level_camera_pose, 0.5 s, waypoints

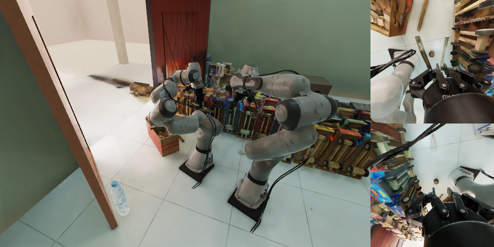R 337 611 1077, -18 98 12, -50 1 -86, 43. L 127 651 1215, 20 97 -12, 54 -1 84, 18. Camera 980, 0 56 83, 100 0 0
R584653519482598512450501414043 L532663554520597488554499584018

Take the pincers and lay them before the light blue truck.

R569651529487599509447501415050 L549662549516598487564500577000
